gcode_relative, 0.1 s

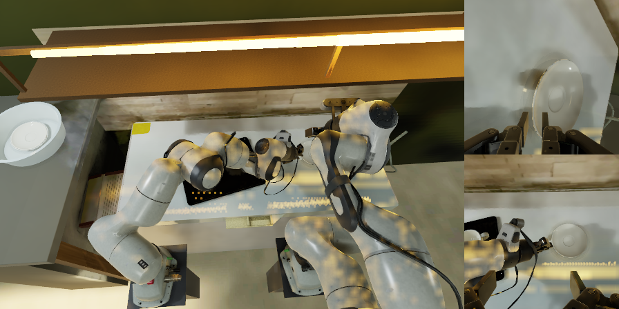R 350 -367 404, 48 1 -88, -1 -100 -2, 88. L 470 -389 54, 27 -66 -70, 26 -65 71, 19. Camera -172 -8 1152, 52 -3 -85, -6 -100 0

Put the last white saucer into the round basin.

T2 G91 G1 X1.8 Y-6.5 Z-6.7 A0.1 B0.1 C0.0 S20.3
